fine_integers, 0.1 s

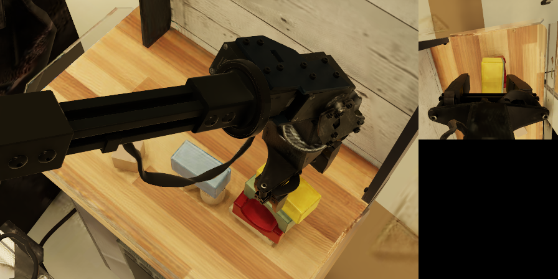R 290 -108 110, 0 -1 -100, -99 14 -1, 51. Camera 66 -189 615, 36 30 -89, 64 -77 0
29029,-10841,11020,20614,-23685,134,5092

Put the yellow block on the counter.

28744,-10442,9846,20569,-23613,-338,4840
